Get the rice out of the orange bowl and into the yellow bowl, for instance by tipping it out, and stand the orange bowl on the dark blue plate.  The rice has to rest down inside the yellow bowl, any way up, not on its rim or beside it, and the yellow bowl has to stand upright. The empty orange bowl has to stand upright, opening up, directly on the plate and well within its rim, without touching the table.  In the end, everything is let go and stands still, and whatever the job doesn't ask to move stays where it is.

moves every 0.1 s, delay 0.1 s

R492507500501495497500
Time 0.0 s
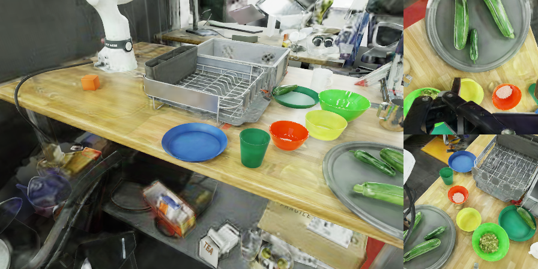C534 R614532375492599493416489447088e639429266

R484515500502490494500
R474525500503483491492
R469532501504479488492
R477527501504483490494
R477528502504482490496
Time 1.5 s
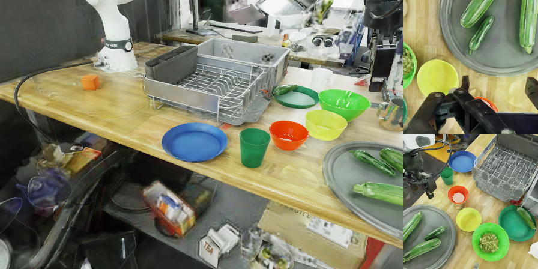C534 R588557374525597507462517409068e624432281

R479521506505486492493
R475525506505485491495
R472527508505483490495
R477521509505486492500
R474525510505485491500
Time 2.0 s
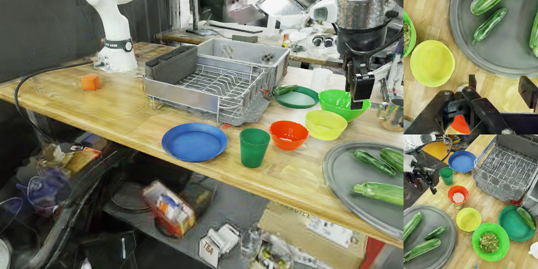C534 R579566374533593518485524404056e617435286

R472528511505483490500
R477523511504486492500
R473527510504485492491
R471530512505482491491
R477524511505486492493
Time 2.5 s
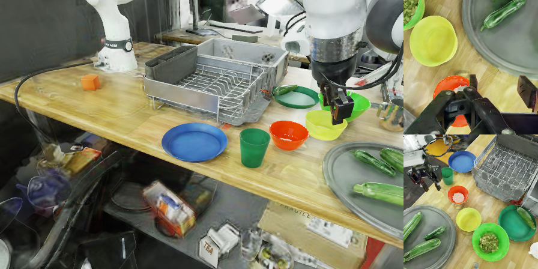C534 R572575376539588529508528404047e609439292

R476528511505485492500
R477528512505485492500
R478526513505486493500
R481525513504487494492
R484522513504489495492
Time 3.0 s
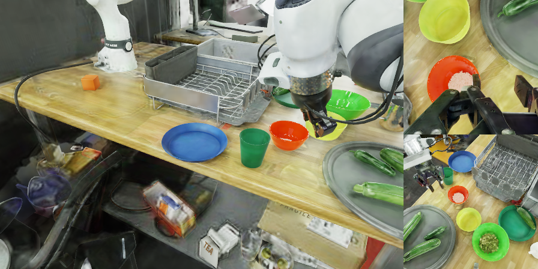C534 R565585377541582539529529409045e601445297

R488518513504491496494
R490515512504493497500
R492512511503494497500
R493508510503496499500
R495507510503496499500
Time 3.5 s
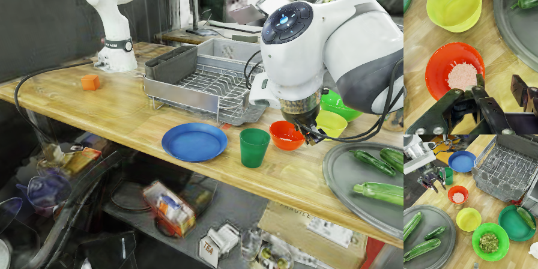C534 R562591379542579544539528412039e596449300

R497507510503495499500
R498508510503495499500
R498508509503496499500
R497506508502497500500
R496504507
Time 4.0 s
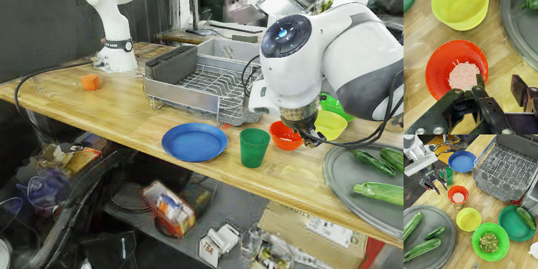C534 R562593381542578547544528415039e594451301

R496502506
R496500506
R496500505
R497500504
R498501503
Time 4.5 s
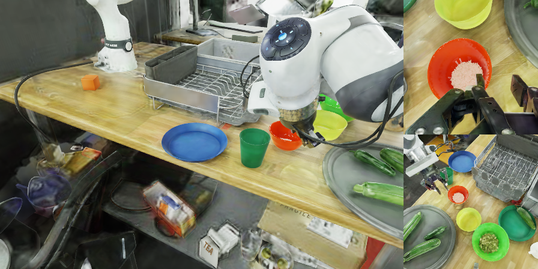C534 R562593382540578549545529416039e594452302

hold
hold
hold
hold
hold
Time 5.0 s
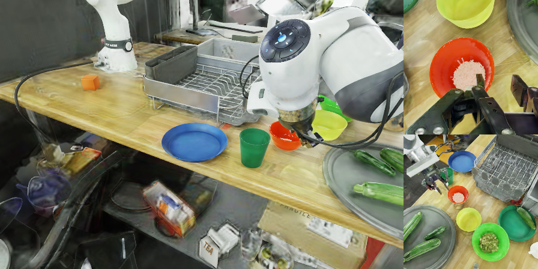C534 R561594382540577549545530416039e593453302

hold
R504505503
R507511506
R510516509
R510518511
R509517511
R506514509
R504511507
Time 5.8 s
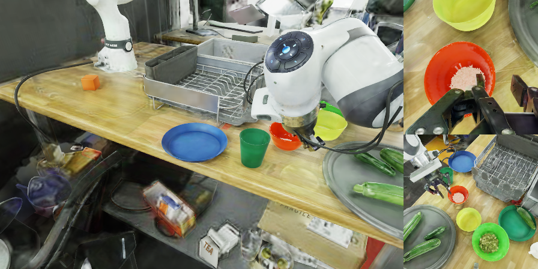C534 R565599385541577549545530416039e592455305

R504509506
R504509506
R504508506
R504508506
R504507506
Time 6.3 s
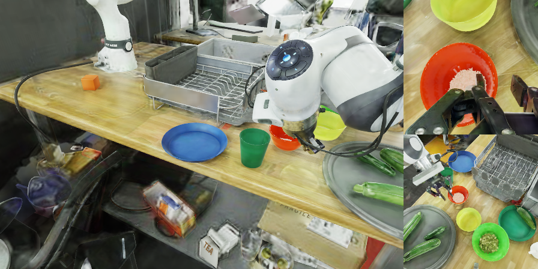C534 R566602387541577549545530416039e591457306

R503506505500500500462
R502504503500500500462
R501503502500500500465
R501502501500501500474
R500501501500501501483
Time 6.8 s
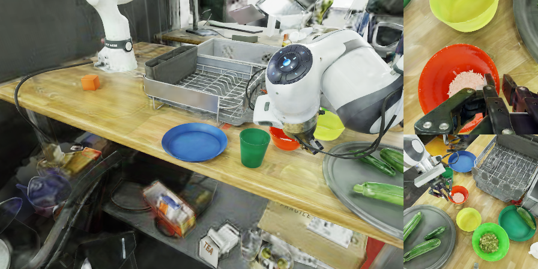C534 R567603388541577550546530416009e590458307

R501501501499501500492
R501501501499500500494
R501501500499500500494
R500501499499500500494
R500500499
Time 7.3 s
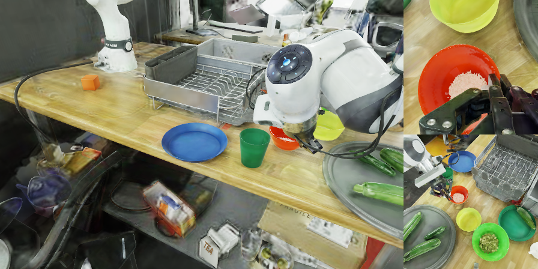C534 R567603389541577550545531416007e590458308

hold
hold
hold
R500488498
R500475498499500500494
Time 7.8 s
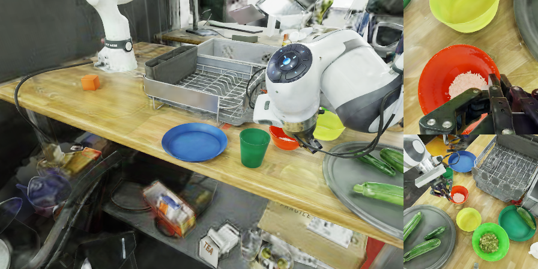C534 R567603389541577549545530416007e591458308

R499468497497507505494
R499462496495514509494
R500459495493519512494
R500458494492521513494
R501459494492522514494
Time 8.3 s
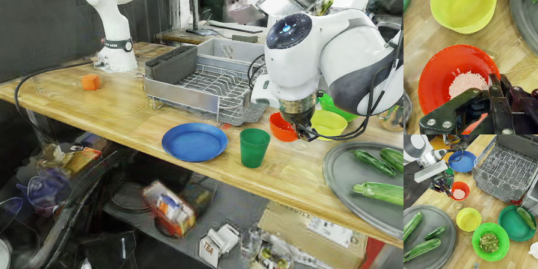C534 R564595389537584539529530409007e597453307

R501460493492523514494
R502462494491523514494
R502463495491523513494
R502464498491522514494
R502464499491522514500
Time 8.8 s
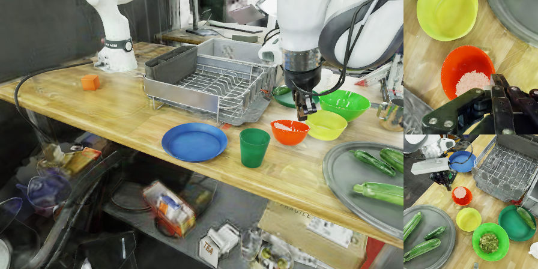C534 R563583390528594521496523403001e605448305

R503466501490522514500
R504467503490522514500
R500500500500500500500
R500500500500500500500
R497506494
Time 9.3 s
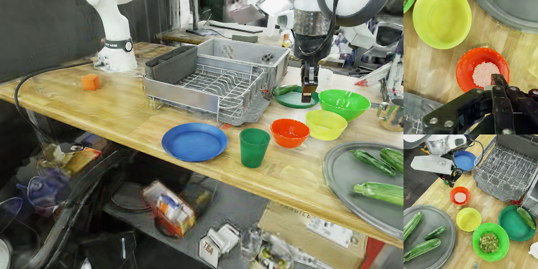C534 R565575394520597512479516404001e610445305

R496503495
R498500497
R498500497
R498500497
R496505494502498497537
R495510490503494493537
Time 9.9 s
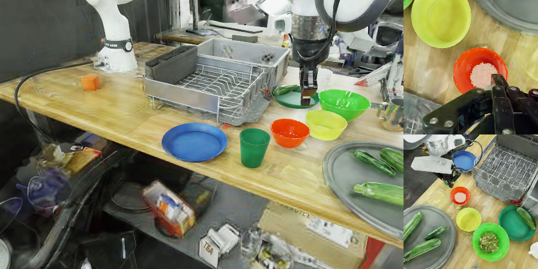C534 R564576393520597512480516403004e609446305

R494517486506488488534
R494522483507485485525
R496526482508483483517
R497526483508482482508
R500525487508482482500
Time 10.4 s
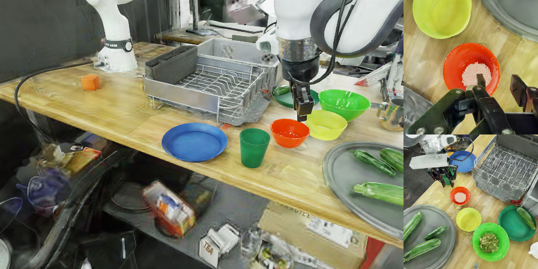C534 R560584387532592524502524403038e603448304

R502522491508484484500
R504518494507487486500
R507514498506489488500
R508510500506492489500
R509507502505493490500
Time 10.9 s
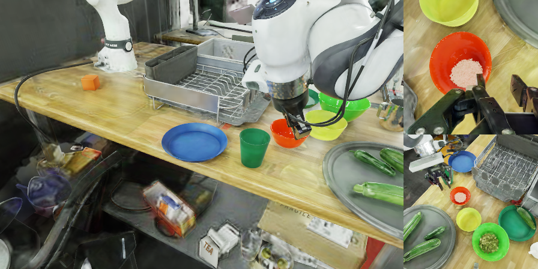C534 R559592384539585536524528407038e595452304

R508505502505494491500
R507503502505496493500
R507502504505496493500
R508503505505495493500
R508502505505496493500
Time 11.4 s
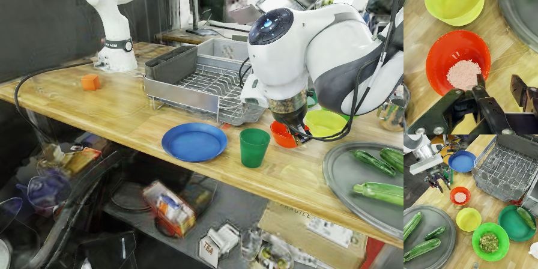C534 R559595384542581541533529410038e593454304

R507500504504498495500
R506498503503499496500
R505496504503500497500
R505495504503500497500
R505495504503500497500
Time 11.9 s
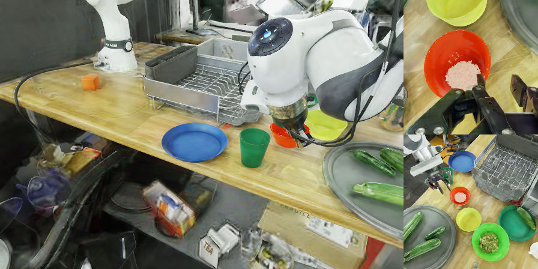C534 R561596384543579543535529411038e591455304

R503496503503500498500
R501497502
R500498501
hold
hold
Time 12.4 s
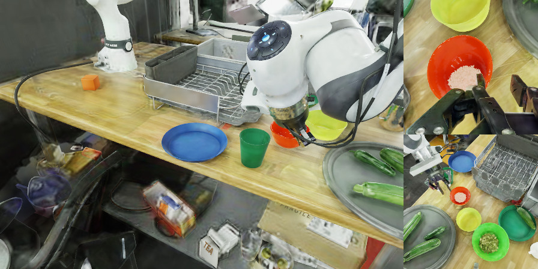C534 R561595385545577545536531412038e591455304

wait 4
R504505503
R508510507
R511516510
R511520511
R508522510
R504520509
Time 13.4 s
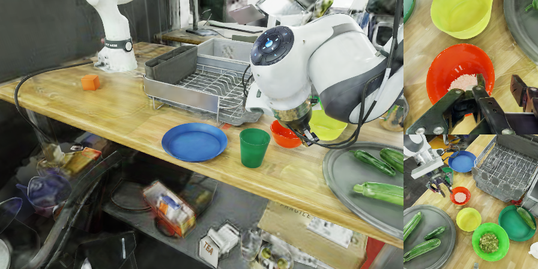C534 R566597387547576546536531412038e590456305

R501518508
R500516507
R500515507
R500515506
R500515506
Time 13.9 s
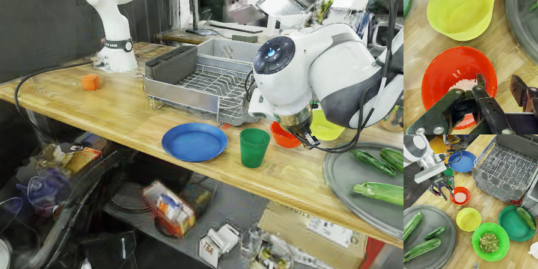C534 R567601390547576546536531412038e590459307

R500514505
R499513504498499502463
R498511503498499502463
R497509503498499502466
R497508502499499502475
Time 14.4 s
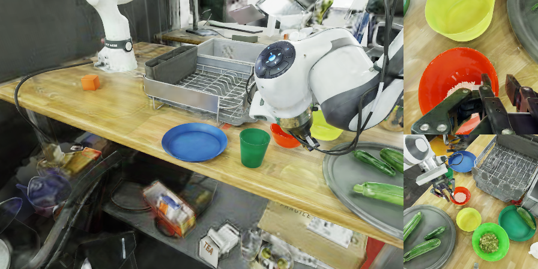C534 R568603390547576545536531412016e589460308

R497508502498499502484
R498507501498499502493
R498507501498499502493
R499507500498499501493
R499507498
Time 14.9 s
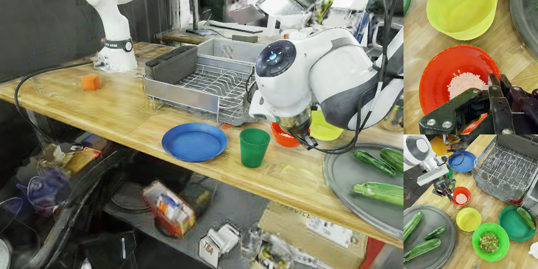C534 R568603392546576545536531412007e589460309

R499507498
R499507498
R499507498
R499507498
R499507498
R499507498
R499497498
R499487498
R499477497498502503493
R498467497497506505493
R498460495495512509493
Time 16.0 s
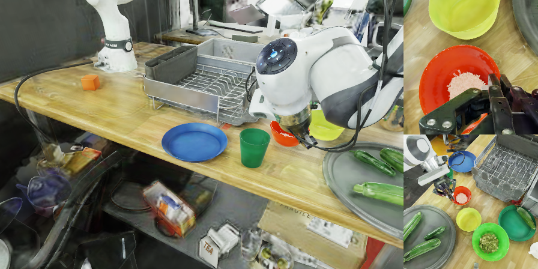C534 R567602392545578545535531411007e591459309

R497456494493517512493
R498455493492520514493
R499456492491521515493
R500457492490521515493
R500458491490522515493
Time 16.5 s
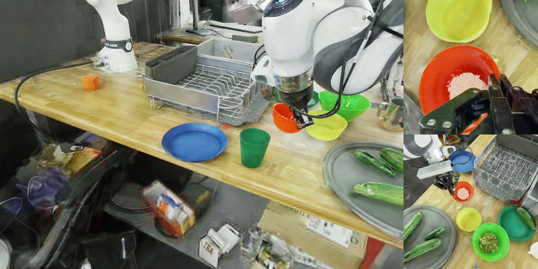C534 R565590394537589529508528404007e599453308

R501459492490522514493
R501459492489522514493
R502461493489521514493
R502461494489521514493
R504464497489521515493
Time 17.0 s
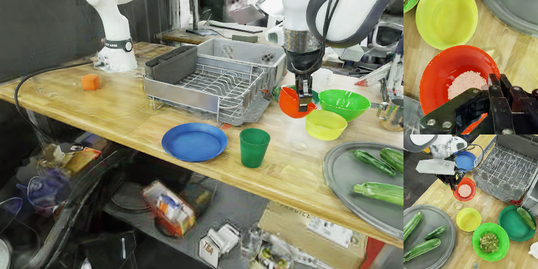C534 R565579397523597512476517405007e607449308

R504466499488521515493
R506471502488520516493
R506474505488520516493
R505479505488519515493
R502484504489517514493
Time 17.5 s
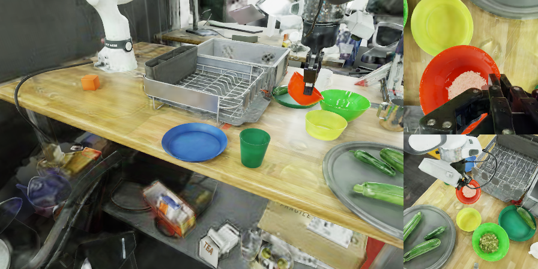C534 R569571403504600499448501414007e614448310

R498488501490513512493
R495492499491510510493
R492494498492508509493
R491495497492507508493
R491494496492505508493
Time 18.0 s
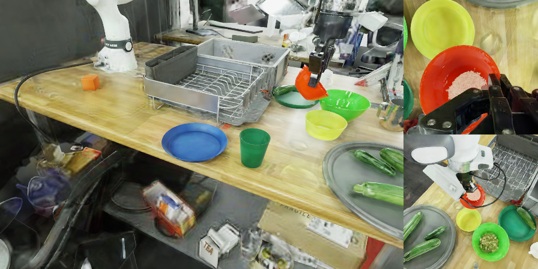C534 R572570408492599494436490424007e618449313

R492494496492505508493
R492493497493505508493
R492493495494504507493
R491493493494502505493
R489493490495500504493
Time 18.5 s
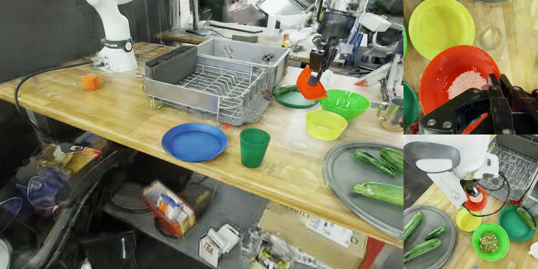C534 R574570411485599492431484430007e619450315

R488493488495499504493
R487492488495499503493
R488492488495498503493
R491493490497498502493
R495495494
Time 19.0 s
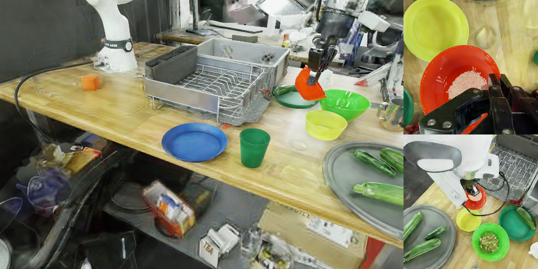C534 R571569409483598489432480430007e619450315

R499497496
R501498497
R501498498
R501498498
R501498498
R501498498
